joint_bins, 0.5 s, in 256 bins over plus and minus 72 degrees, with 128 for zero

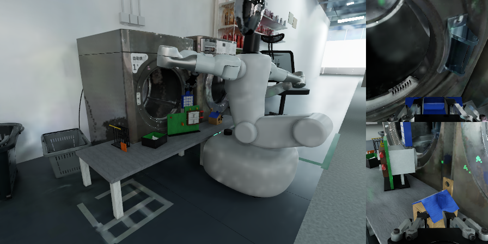R joints 56 -33 -113 99 50 16 -60, 307 -355 385, 55 75 -37, 81 -59 0, 29. L joints -41 -45 63 -126 -148 22 -72, 469 41 551, 57 -21 -79, -33 -94 0, 34. Camera -569 1156 758, 67 -68 -29, -71 -70 1

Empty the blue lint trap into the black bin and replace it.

128 128 128 128 128 128 128 75 125 128 135 128 131 125 132 0
